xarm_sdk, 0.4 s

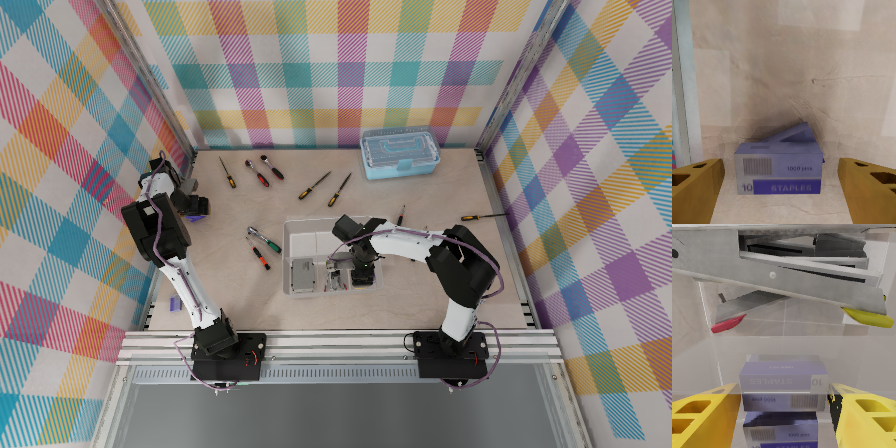R 207 -59 35, -1 9 -100, 100 8 0, 57. L 431 496 31, 20 0 -98, 7 -100 1, 74. Camera -162 6 950, 51 0 -86, 0 -100 -1
right.set_servo_cartesian([207.2, -58.5, 35.4, -179.7, -5.0, 94.4])
right.set_gripper_position(517)
left.set_servo_cartesian([430.9, 495.5, 30.8, 179.4, -11.7, 4.0])
left.set_gripper_position(676)

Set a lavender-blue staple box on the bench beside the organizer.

right.set_servo_cartesian([193.1, -79.5, 98.9, -182.7, -8.2, 87.5])
right.set_gripper_position(516)
left.set_gripper_position(353)
